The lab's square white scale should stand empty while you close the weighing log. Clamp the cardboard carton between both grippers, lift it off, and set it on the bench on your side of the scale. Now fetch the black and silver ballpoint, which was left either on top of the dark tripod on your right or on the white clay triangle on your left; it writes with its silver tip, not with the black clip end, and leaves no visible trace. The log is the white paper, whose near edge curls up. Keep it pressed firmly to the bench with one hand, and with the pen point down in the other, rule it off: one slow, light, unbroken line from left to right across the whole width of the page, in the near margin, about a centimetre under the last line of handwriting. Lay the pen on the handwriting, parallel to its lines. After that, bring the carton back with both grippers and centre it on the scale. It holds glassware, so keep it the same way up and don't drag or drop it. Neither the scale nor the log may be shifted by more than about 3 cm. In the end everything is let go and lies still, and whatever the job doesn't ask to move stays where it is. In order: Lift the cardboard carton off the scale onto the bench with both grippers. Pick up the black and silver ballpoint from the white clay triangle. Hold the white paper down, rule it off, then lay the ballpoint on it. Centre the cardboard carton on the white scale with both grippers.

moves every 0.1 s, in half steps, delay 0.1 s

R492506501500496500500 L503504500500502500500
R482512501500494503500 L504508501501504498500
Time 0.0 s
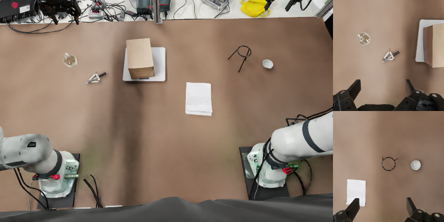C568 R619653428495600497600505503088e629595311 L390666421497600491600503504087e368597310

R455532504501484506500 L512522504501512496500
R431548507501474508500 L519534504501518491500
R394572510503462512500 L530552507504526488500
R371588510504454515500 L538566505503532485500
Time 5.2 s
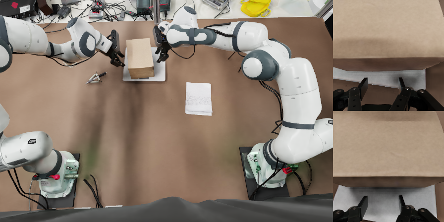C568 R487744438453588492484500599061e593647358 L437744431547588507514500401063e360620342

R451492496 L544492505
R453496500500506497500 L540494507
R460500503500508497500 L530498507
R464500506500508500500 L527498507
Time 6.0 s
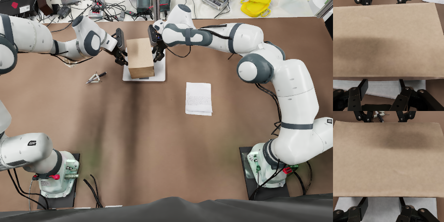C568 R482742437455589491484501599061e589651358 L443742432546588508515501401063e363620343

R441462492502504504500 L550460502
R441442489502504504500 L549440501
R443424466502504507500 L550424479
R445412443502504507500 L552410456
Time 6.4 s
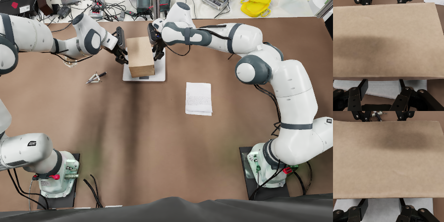C568 R482740439456590492484501599061e589651357 L444740433546588508515501401063e364619342

R451422397501504506500 L559422412
R460436357501502506500 L565438369
R467450325500502507500 L572458337
R470458307500504510500 L575470322
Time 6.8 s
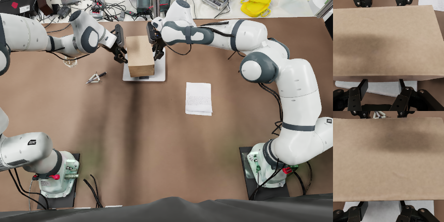C568 R482735432458590493484500599061e590642355 L444732427545589507515500401063e363613335

R472456301499506512500 L577476319
R472454304499506514500 L576478320
R473450310499506514500 L576478325502506497500
R471446316501508516500 L574478331504506498500
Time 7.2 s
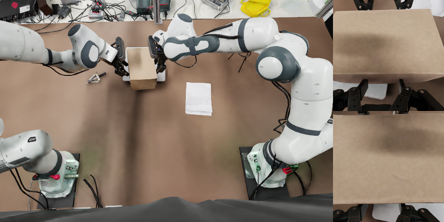C568 R486736410459591491483502598061e595627347 L448732404545589506517498401063e365604324

R470446320502508514500 L572476337504506498500
R467444325502508514500 L571476341506506499500
R465458344502508514500 L567490361506506499500
R461472363504508515500 L563504380506506499500
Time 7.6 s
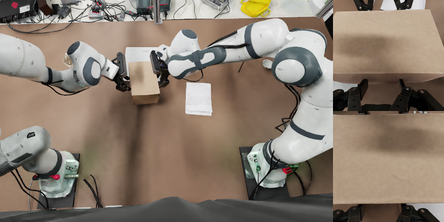C568 R489737387460591490482503598061e599616339 L451732381546589506517498401063e368598312

R456492404504508515500 L559522422504506498500
R453510439503510512500 L559532456502506494500
R452520467503510512500 L559536484500504490500
R450530484502510511500 L560542496498502489500
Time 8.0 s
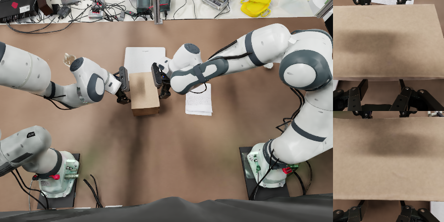C568 R490740374458590491482501598061e599613335 L452738369541591508515502401063e372597309

R453530490502508511500 L553540499497502488500
R456526493502506511500 L550534499497502488500
R459522495502506511500 L544524500498502489500
R464516499503504510500 L539518504500502490500
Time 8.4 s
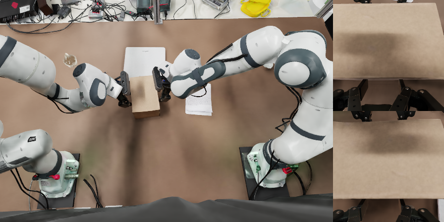C568 R490746373457590491484502599061e598615337 L452746367543590507516500401063e370602319

R476508500503504510500 L529510504500504493500
R488508499501504508500 L520504500502504494500
R504506501501504508500 L504500498501504496500
R519506504501504508500 L488498493
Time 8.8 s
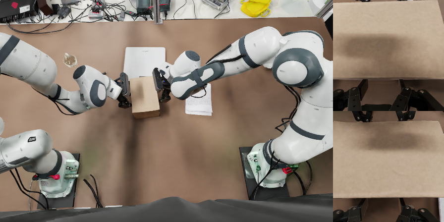C568 R490747373456590492484501599061e598616339 L452748368544589507516500401063e367605324

R526504504501506506500 L480496493
R534504505502506504500 L474498491
R531504505500508503500 L477502491
R526506504502508501500 L482506487
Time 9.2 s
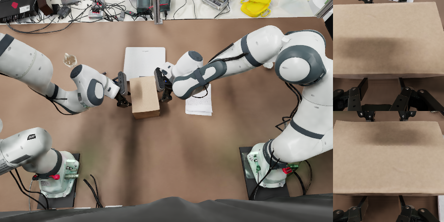C568 R491747373454589492483500599061e600617340 L450747368547588507515500401063e363605325

R522504504500506500500 L488506486
R520504503502506501500 L492506487
R519504501502506501500 L491506489
R519504501500508500500 L490506490
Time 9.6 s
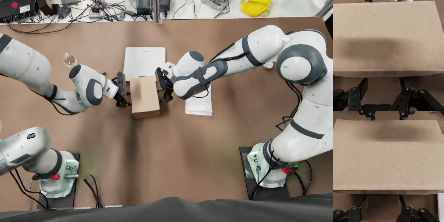C568 R492747373454588492483500599061e600616341 L450747368547588507515500401063e362605325

R519504501500506500500 L490506490
R515500503 L493504492
R510496503 L497502498
R506494502
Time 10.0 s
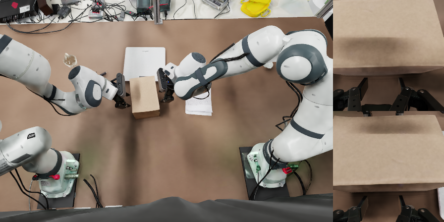C568 R494749373453588493486501599061e601616341 L448748367546589506513500401063e362605325

R503492500
R501492498
R501494498
hold
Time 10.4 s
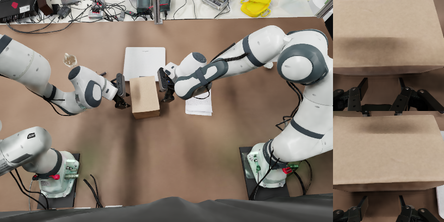C568 R494748374453588493486500599061e601616340 L448748367546589506514500401063e362605325

hold
hold
hold
hold
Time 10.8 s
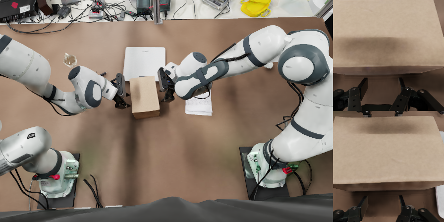C568 R495748374453588493486500599061e601615340 L448748367546589507514500401063e362605325

R507496500 L492494507
R513488502 L485490514
R539472508 L459480532495498506495
R561458512 L434474546491496513495
R603454525501494498500 L420472556486494527493
R635458536502490497500 L414472561485492538500
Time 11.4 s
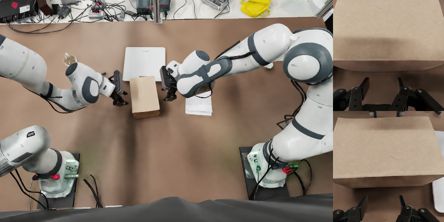C568 R499745375453588493486500599061e605613339 L444747370546589504516496401058e361603322

R659480547504488495500 L419472557484490545500
R667502552504488495500 L432468552486488547500
R660532549502488497500 L437468548485486548495
R643552545501488498500 L435474549482486549495
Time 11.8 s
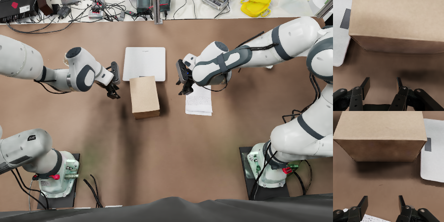C568 R522742382455589492481499598061e618607337 L432746378526596497522491403056e368599315

R610558536500488500500 L415482559477482555491
R579560530499490502500 L401486569474480560500
R542552523499492504500 L389496578472476566491
R519544519499492504500 L386506582471476568494
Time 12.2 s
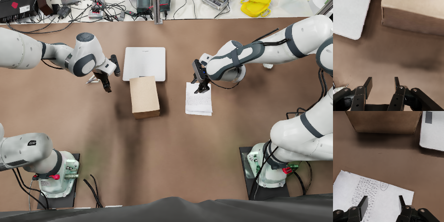C568 R542750388458590491477499597061e627608338 L417742386496599489534491406047e370601317

R499532514499494504500 L378520582472476569489
R489522515501494506500 L372532580473476567493
R485514517502496504500 L382536570478480558490
R484510518 L393536558481484550495
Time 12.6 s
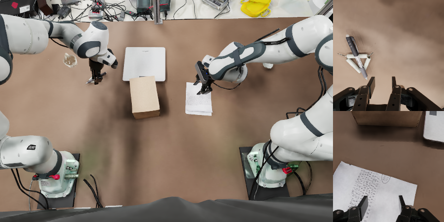C568 R546753387458590489476500597061e629609341 L395743397464590476548496412036e371609330

R484510518 L425526542487490535495
R484510518 L450514528490494525500
R484510518 L477500515492498514500
R484508515 L492488507494500508500
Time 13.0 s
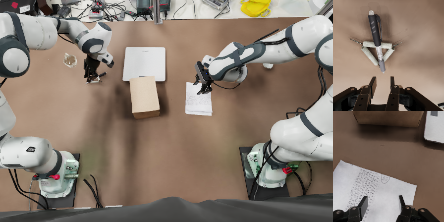C568 R545753388458590490474499596061e629610341 L382749403450581469554500416031e372619341

R487506511 L502484501494500505500
R491504506 L503484500495502504500
R496500502 L502488497495502504500
L502490497495502504500
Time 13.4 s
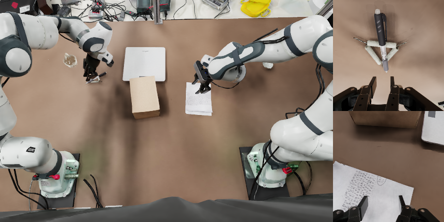C568 R543755390456589489474499597061e630612344 L382749404449580468554501416031e372620342

R501494498 L502492497
R502494497 L502494497
R502494497
R502494497
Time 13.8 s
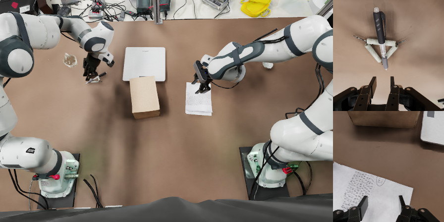C568 R543755390455589489475499597061e630613345 L382747404447578468554502416031e374620342

R502494497
R504494498 L501502498
R506494499 L504502498
R506494499 L505502496
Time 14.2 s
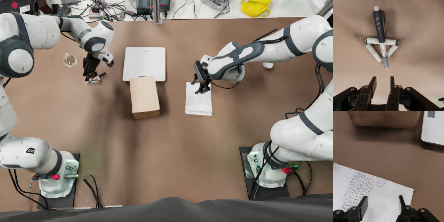C568 R543755390456589489474499597061e630613345 L381747404447578468553501415031e374620342

R506496499 L505502496
R505496496 L505502496
R505500496
R505502494
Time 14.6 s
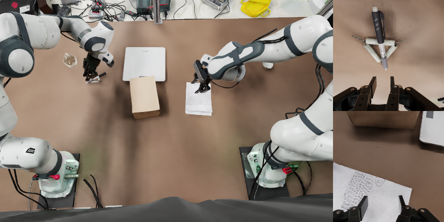C568 R543754391456589490475498597061e630612344 L382748404447578467554500416031e374620342

R506502492
R506504492
R505502494
R504500498
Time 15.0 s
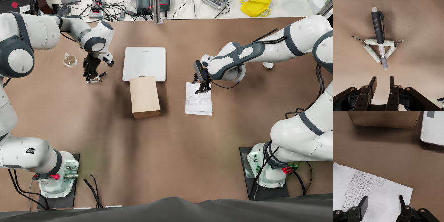C568 R543754390456589490474499597061e629612344 L382748404448578467554500416031e374620342

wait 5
L498510499500496500500
L497518498500494500500
L495532496500492500500
L495542496500490500500
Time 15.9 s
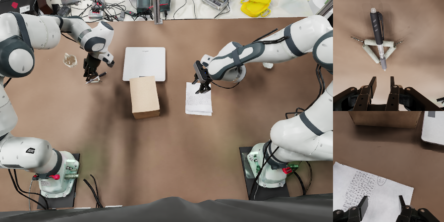C568 R544754390457589490474499597061e629612344 L382749403448578466554499416031e374621343

L496544499503490500500
L499544502504490501500
L499536504504494501500
L498528506504496501500
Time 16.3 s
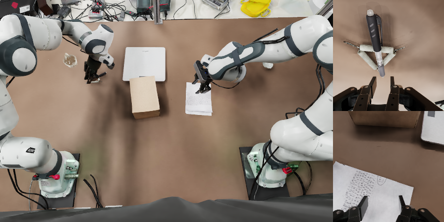C568 R544754390457589490474499597061e630612344 L382754402449578463557498418031e373624345

L498522506504496501500
L497516508506496502500
L497512508506496502500
L497508508506498502500
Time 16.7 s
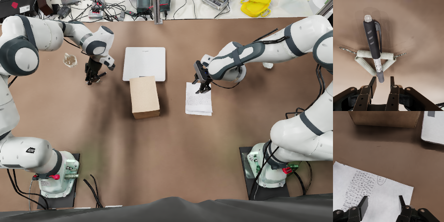C568 R544754390457589490474499597061e630612344 L382757402450578462557497418031e373626347

L497506508506498502500
L495504506506498502500
L495504506506498502500
L496504505
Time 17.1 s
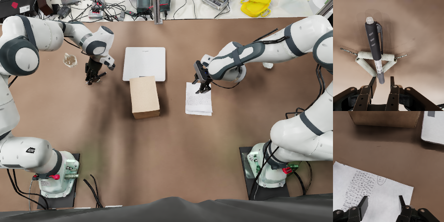C568 R544754390457589490474499597061e630612344 L382757403450578463558498419031e373626347

L496502502
hold
hold
hold
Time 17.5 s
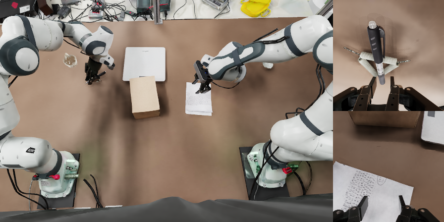C568 R544754390457589490474499597061e630612344 L382758403451579463559499419031e373626347

hold
hold
hold
hold
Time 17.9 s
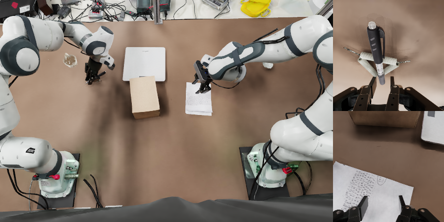C568 R544754390457589490474499597061e630612344 L382758403450579463559499419031e373626347

hold
L498500499500502500469
L498500499500502500469
L498500499500500500469
L501502496500500500484
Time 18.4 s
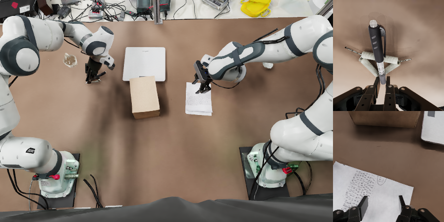C568 R544754390457589490474499597061e630612344 L381758404450579464558500419014e373626347

L501502496500500500489
L500502497500500500489
L500500500500498500489
hold
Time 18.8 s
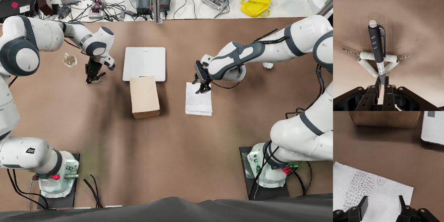C568 R544754390456589490474499597061e630612344 L381758403450579464558500418011e373626347

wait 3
L500490500
L500480500
L500456500
L500430500
L500424497
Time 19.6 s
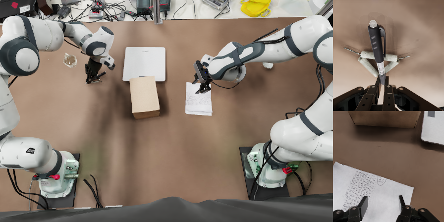C568 R544754390456589490474499597061e630612344 L381757404449579465558501419011e373625346

L500422493
L502442487
L502460484492500497490
L502476484492500497490
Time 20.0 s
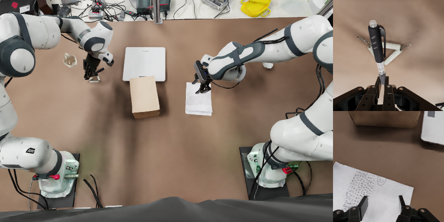C568 R544754390456589490474499597061e630612344 L381749405448579467558504419011e373621343

L502482484491500496490
L503484485491500496490
L504482488491498496490
L503482492495498496490
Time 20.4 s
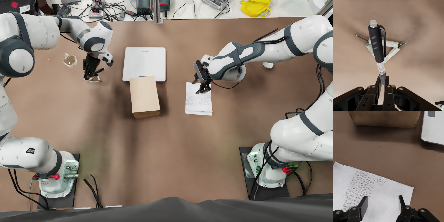C568 R544754390456589490474499597061e630612344 L381749404449579466558502418011e373621343

L502484497
L502488501
L502494501
hold
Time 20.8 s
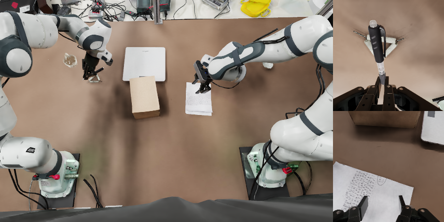C568 R544754390456589490474499597061e630612344 L381746403450579464558500419011e373620342

L500504500
L500506500
L500506500
L500506500
L500506500
L500506500
L500506500
L500506500
L502504501
hold
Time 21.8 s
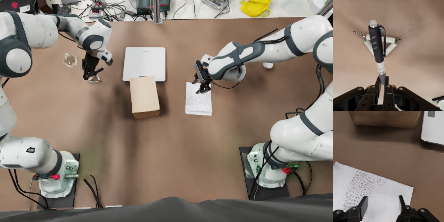C568 R544754390456589490474499597061e630612344 L381746403450579464558500419011e373620342

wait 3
L512494501504500498490
L521488498506500495490
L550474489515498489490
L575456483523496482490
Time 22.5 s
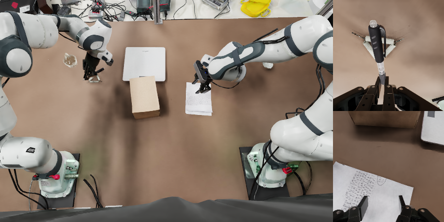C568 R544754390456589490474499597061e630612344 L383747403451580464558500419011e373619341

L606432466533496475490
L625414455541496468490
L636402443546494464490
L638398437549492464490
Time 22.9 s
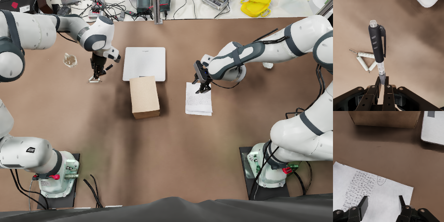C568 R544754390456589490474499597061e630612344 L402741401464590475561502421011e374612333

R498504499 L635402433549492464490
R498508499 L636410436548492465490
R498516499 L638418437546490464490
R500524497 L640424441546490464490
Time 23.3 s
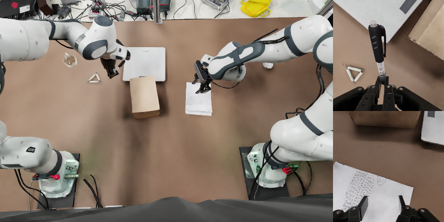C568 R544754390456589490474499597061e630612344 L427727394485599496565507424011e376600314

R500532497 L646430443544490463490
R498538499 L650434443543490465490
R499538502 L652440445540492465490
R498534503 L653446446539492464490
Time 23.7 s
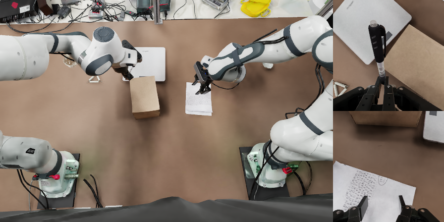C568 R544756389456589489474500597061e630613345 L452718386505598517570509429011e378595299

R496526505 L639456452534494468490
R496520505 L625464460530494472490
R497514508 L610474468526496477490
R498514506 L603480474523498479490
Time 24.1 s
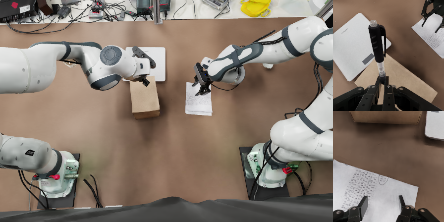C568 R544758388455589488475500597061e630615347 L474711378520592534574508434011e380595295

R498514506 L604490477517500480490
R498516506 L610494478513500479490
R498516503 L617498482513500479490
R498514503 L625502482513500479490
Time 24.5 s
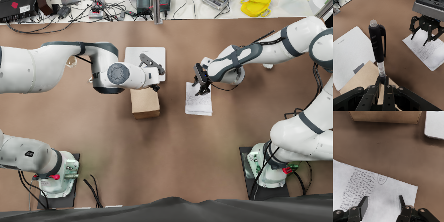C568 R544759389456589489475499597061e630615347 L487710373527586543577508436011e382596298

R499512504 L629512483514500478490
R501512506 L631520484514500481490
R502512504 L638536484515498479490
R500514503 L642550485518498479490
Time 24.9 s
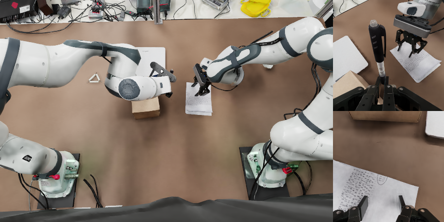C568 R544760389456589489475499597061e629616348 L503712368535580549577504437011e388600307

R500514503 L641574486518498479490
R500514503 L636596490515500479490
R500514503 L617616496513500482490
R500516503 L598630505511500485490
